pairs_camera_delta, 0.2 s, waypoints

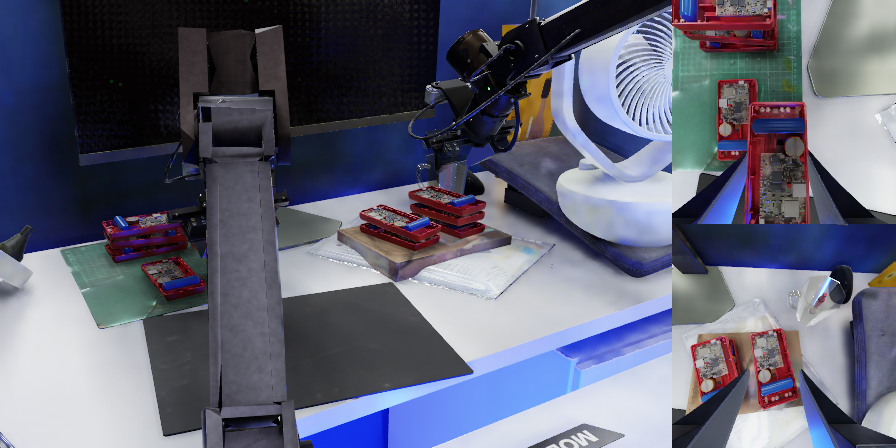R 187 -93 1083, -23 52 82, 90 -21 39, 57. L -158 32 972, -24 70 67, 87 -16 47, 60. Camera 427, -1 -94 -35

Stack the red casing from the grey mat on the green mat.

R: position x=-3 y=+10 z=-20 rotation rx=-6.4 ry=-7.6 rz=-4.3 grip=+18 | L: position x=-3 y=-7 z=+4 rotation rx=+0.3 ry=+0.6 rz=-0.3 grip=-13
